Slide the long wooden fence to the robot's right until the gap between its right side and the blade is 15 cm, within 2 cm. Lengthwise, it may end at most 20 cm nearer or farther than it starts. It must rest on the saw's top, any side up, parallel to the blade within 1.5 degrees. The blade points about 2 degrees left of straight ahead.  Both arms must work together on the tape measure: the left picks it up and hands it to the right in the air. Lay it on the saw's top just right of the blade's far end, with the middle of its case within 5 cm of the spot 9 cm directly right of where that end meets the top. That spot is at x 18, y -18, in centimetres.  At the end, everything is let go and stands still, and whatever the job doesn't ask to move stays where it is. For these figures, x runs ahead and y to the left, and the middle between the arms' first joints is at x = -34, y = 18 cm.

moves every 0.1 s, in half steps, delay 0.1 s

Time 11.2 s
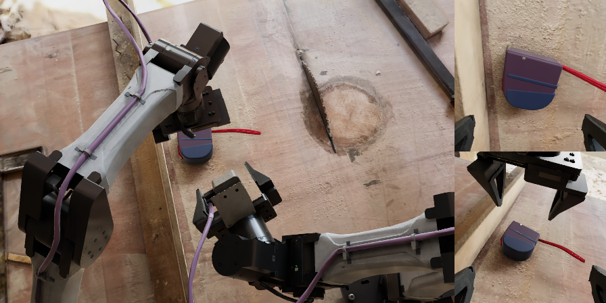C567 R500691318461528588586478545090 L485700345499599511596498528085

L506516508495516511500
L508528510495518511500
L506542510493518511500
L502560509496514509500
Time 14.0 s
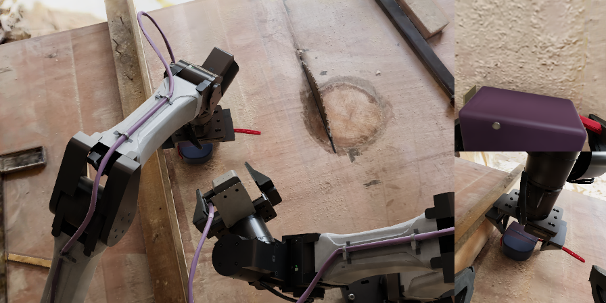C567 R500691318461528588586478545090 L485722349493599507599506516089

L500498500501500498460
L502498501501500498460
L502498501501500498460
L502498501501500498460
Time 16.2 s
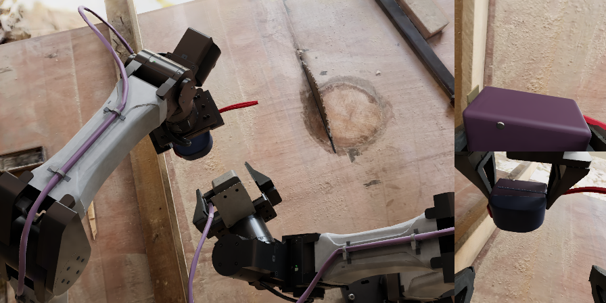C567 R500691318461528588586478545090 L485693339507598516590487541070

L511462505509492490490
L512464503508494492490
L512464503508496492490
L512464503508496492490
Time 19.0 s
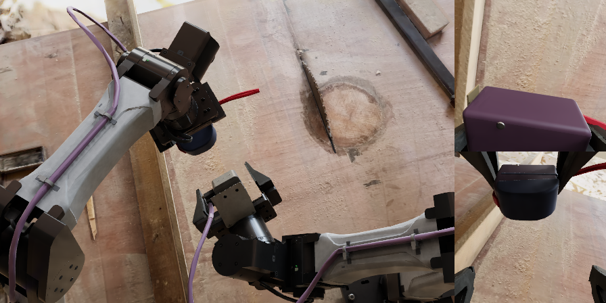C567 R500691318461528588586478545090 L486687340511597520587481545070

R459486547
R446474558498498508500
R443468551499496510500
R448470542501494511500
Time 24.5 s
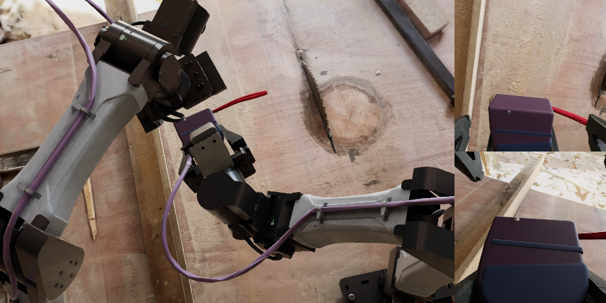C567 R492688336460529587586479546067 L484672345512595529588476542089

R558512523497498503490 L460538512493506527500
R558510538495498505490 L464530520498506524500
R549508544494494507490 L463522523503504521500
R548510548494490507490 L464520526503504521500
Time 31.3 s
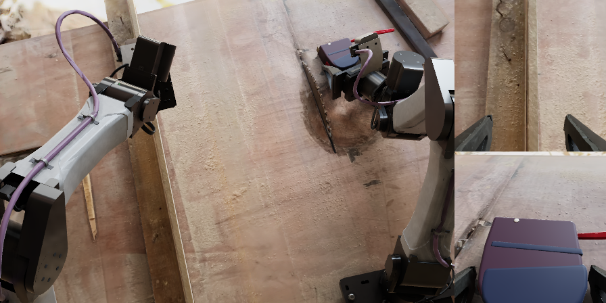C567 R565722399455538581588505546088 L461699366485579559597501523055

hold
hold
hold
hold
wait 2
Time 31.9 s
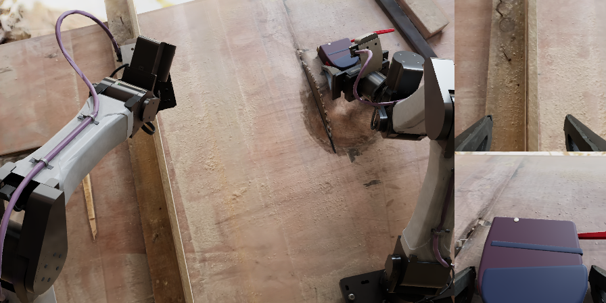C567 R565723400455538581588505546088 L461699366485579559597501523055

hold
R504484491
R508464484
R515428467
R520392456
R516366446
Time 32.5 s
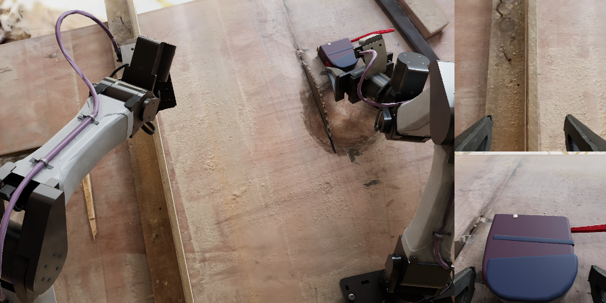C567 R567719397457539581589506545088 L461699366485579559597501523055

R509366434498496499500
R486412420488496497500
R465454410480498497500
R458486406476500498500
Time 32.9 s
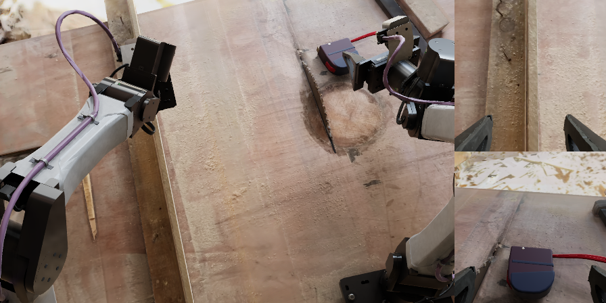C567 R570695389458534584590502544088 L461699366485579559597501523055

R448510408474502497494
R446514414476504496494
R445516417476506496500
R466514441482508497500
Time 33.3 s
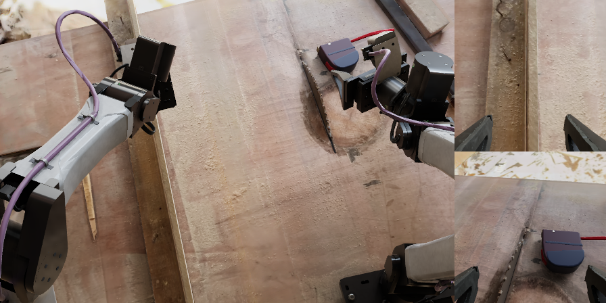C567 R560693376457542580589504546083 L461699366485579559597501523055

R470512442483510495500
R469514438483512495500
R454514424483510495500
R470510441486510496500
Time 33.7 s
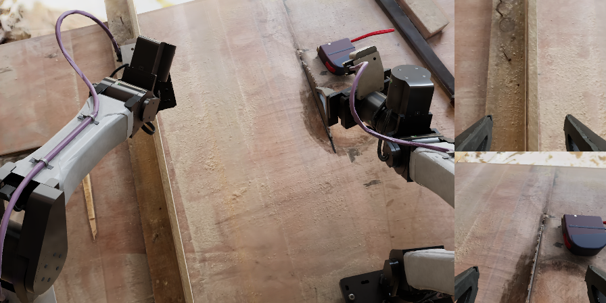C567 R553694367458548577589504545083 L461699366485579559597501523055

R475512444485514496493
R474514440483514494493
R459516425483512494500
R478512443486512496500
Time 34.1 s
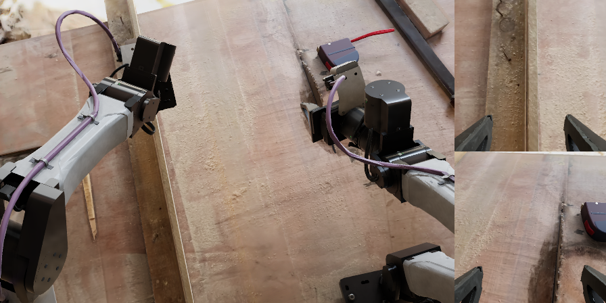C567 R544694358460552575589505545077 L461699366485579559597501523055

R484516444485516494500
R481518439483518494500
R464516424484514492500
R483510446487514495500
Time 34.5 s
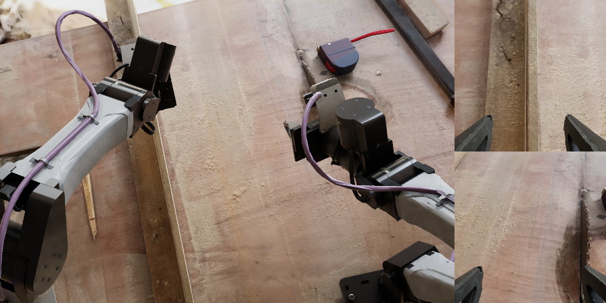C567 R536696348461557572590505544077 L461699366485579559597501523055

R492506452489520493493
R484500450489520493493
R463492437491516496500
R477486461494516498500
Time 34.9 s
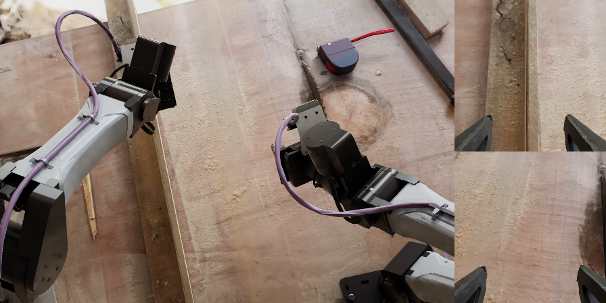C567 R530699338465564568590504543070 L461699366485579559597501523055

R485490463493520496500
R482496456491520494500
R464494439491516494500
R480492458495516497500
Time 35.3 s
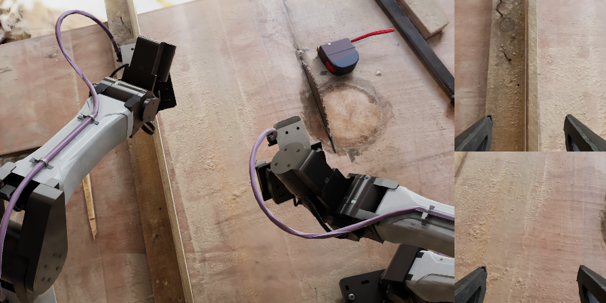C567 R522699329467568566591505541070 L461699366485579559597501523055

R487492462495520495493
R482492456493520494493
R466490441494516492500
R482490458495516495500
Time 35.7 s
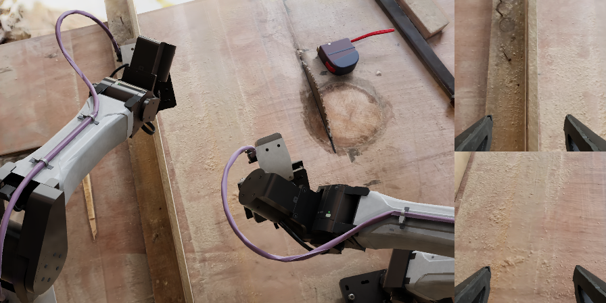C567 R515699321471572563592504538064 L461699366485579559597501523055

R487492462497518495500
R486492457496518493500
R470492442494514492500
R482490458498512493500
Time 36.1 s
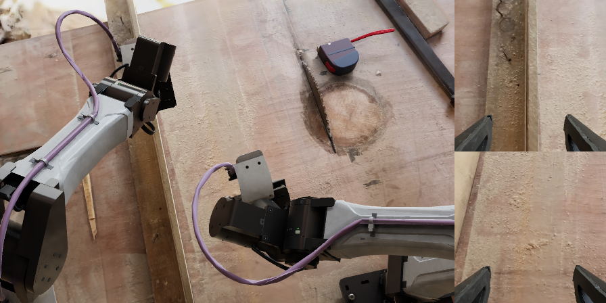C567 R508700312474576560594505535064 L461699366485579559597501523055

R488490460498514493493
R486490457496516491493
R470490442496512491500
R484490459498512491500
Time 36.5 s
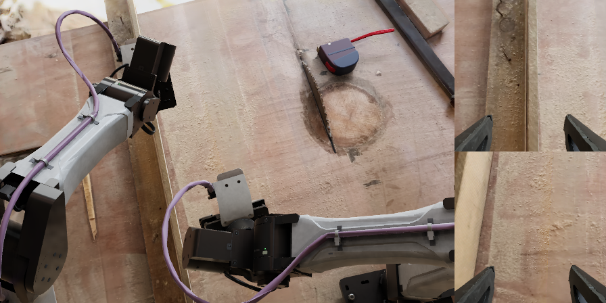C567 R500700303477579556595505532058 L461699366485579559597501523055

R490492460499512489500
R487492455497512489500
R474492442495510488500
R487492455496508491500
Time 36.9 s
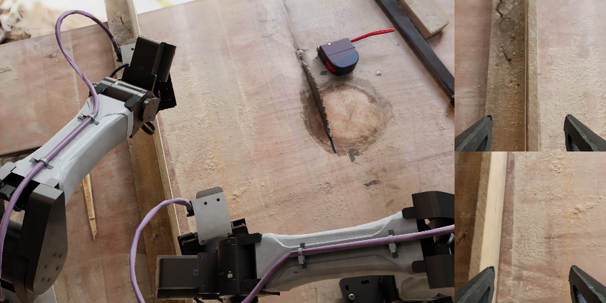C567 R493701295479581554596505529058 L461699366485579559597501523055

R496494462495508488493
R503494466495508486493
R495494464497506487500
R499494465497504489500
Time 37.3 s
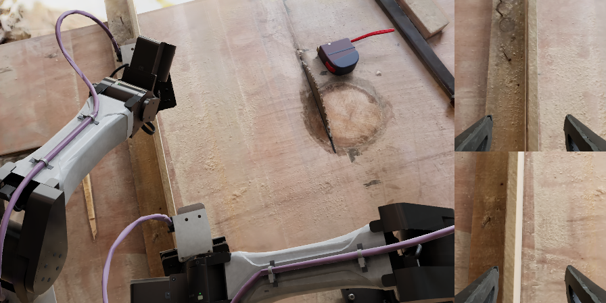C567 R486701288481584551596505527051 L461699366485579559597501523055

R507494473499504487500
R515492483501504488500
R514492487501504488500
R516492488501504488500
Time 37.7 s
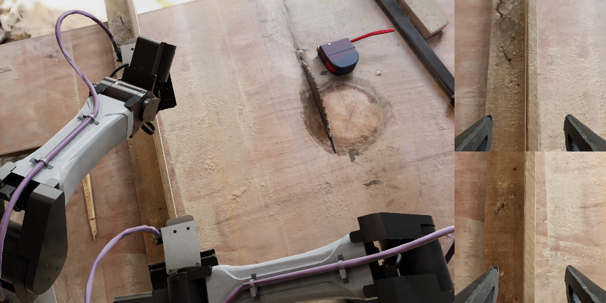C567 R483701283483585549597505525051 L461699366485579559597501523055

R512492487501502490500
R512490487503502490500
R512492487503502490500
R511490488503502490500
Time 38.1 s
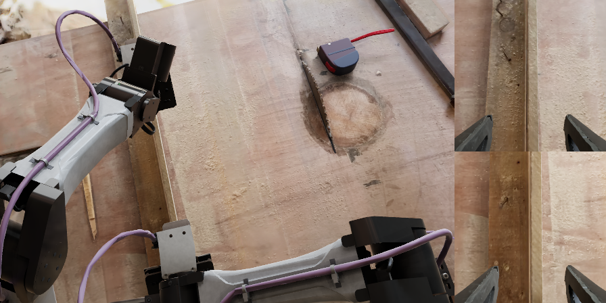C567 R482702281484586548597505524051 L461699366485579559597501523055

R517492492503500490500
R521490497503500488500
R523490500505500489500
R522490502505500489500
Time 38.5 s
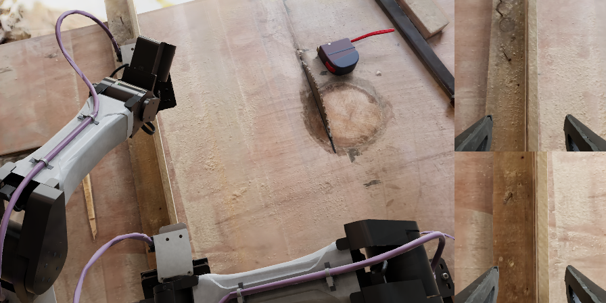C567 R481702280484587548597505524051 L461699366485579559597501523055

R520490501504500491500
R520490501504500491500
R518492501504500493500
R514494502504500493500
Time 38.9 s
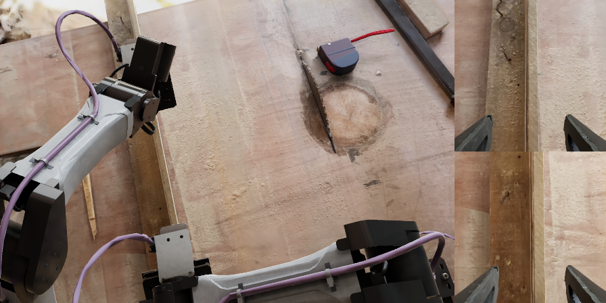C567 R482701280486587548597503524051 L461699366485579559597501523055

R510494503
R505494505
R503498505
hold
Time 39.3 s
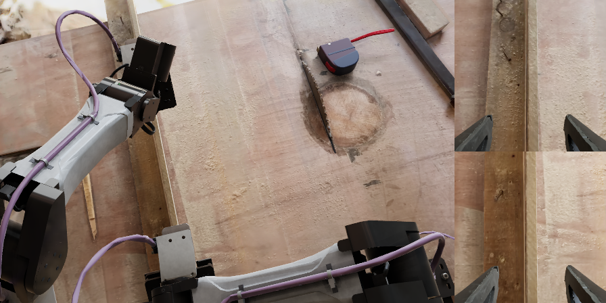C567 R483700280488587548597500524051 L461699366485579559597501523055

hold
hold
hold
hold
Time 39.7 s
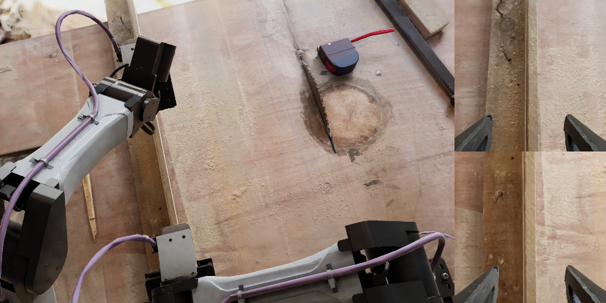C567 R483700280488586549597499524051 L461699366485579559597501523055

hold
R498520499499500502494 L500516500500500500491
R497538497499502502494 L502534501500502500491
R497554497500502500489 L502550501500502500488
R495558497500502500492 L503556503500502500493
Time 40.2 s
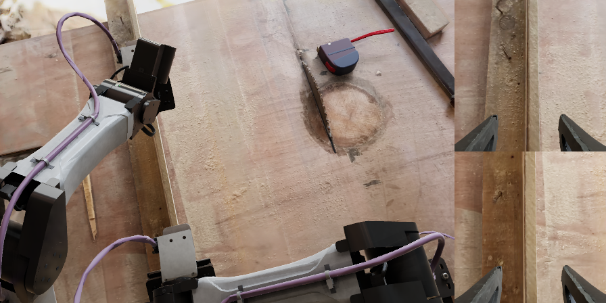C567 R483702280488586549597500524044 L461701366485580559597501523044

R495554497 L504550507
R495542497 L506540510
R493534494 L506528510
R493530494 L506524508
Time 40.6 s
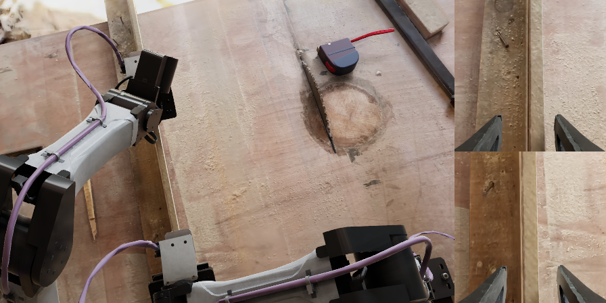C567 R483710280489586550597499523039 L461708365485580558597502523039

R497530495 L506524508
R499530498 L505526505
R501528498 L503528505
R501526498 L503528503
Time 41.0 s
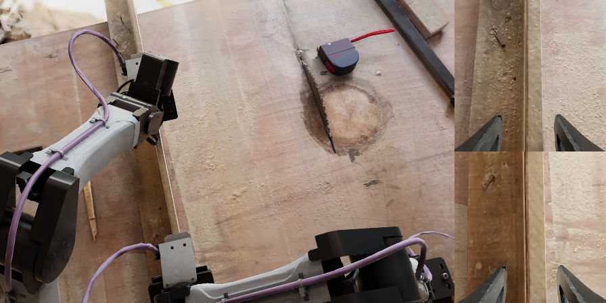C567 R482713280488586549597500523039 L461711366485580558597501523039

R501520498 L503522505
R502516499 L503516505
R502512499 L501512502
R502512499 L501510502
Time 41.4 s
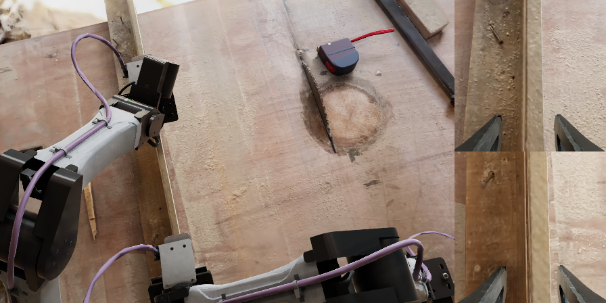C567 R482714279488586549597500523039 L461713366485580559597501523039

R504512499 L502510501
R504512499 L502510501
R504510499 L502508501
R502506499 L502504501
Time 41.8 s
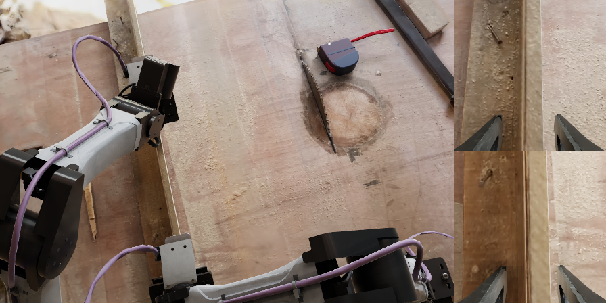C567 R482715279488586549597500523039 L461714366485579559597501523039

hold
hold
hold
hold
R500500500500502500461 L500498500500502500461
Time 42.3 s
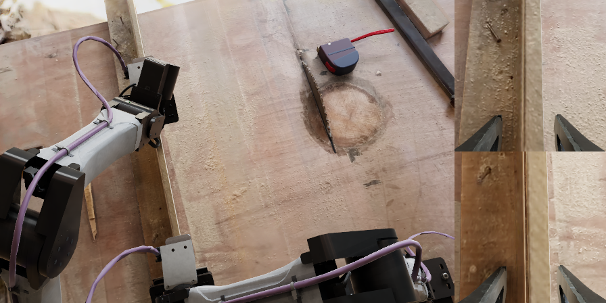C567 R482716279488586549597500523038 L461714366485580559597501523039

R500500500500502500461 L500498500500502500461
R500500500500500500484 L500498500500502500484
R498500499500500500489 L501498498500500500490
R498500499500500500489 L501498498500500500490
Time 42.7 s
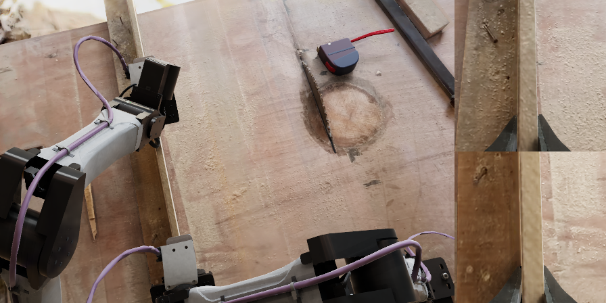C567 R483716279489586550598500522011 L461714366485579559597502522011

R498500499500500500489 L501498498500500500490
R498480499 L500480500
R499462498 L500464500
R511462497 L513464499
R523464498 L525464498
R546466498 L544466499
R569466497 L565466498
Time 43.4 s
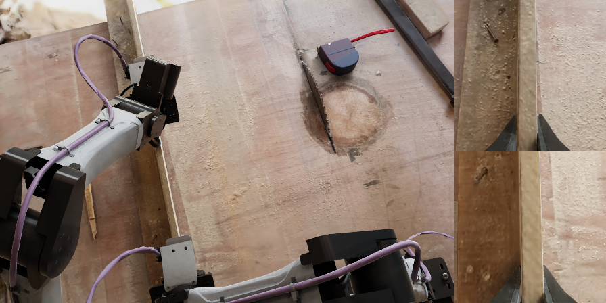C567 R483716279488586550598500522011 L462714366484580558597502523011

R594466498 L589466498
R606466499 L601466500505500495490
R581466500 L576464501505500497490
R580466502 L574466503
